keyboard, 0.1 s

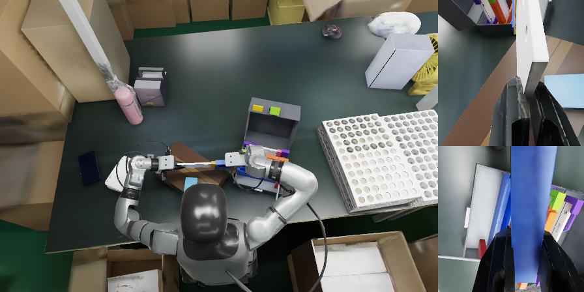R 86 917 421, -7 96 29, -2 -29 96, 17. L -164 946 422, 84 52 18, 2 29 -96, 6. Camera 1120, -2 88 47, 100 2 0

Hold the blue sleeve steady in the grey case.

R> x17 L> d10 x6
